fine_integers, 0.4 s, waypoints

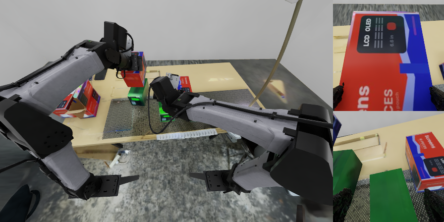R 409 -37 190, 87 0 -49, -10 -98 -16, 93. L 544 148 252, 76 -6 -64, -6 -100 2, 86. Camera 47 -14 566, 53 -3 -85, -4 -100 1
40928,-3671,18952,-26256,2525,-15306,9342,54354,14794,25242,28065,-721,13053,8647

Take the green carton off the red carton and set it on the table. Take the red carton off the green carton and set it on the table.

41273,-5325,13013,-27073,3052,-15071,9400,54284,14793,25536,27992,-680,13168,7044
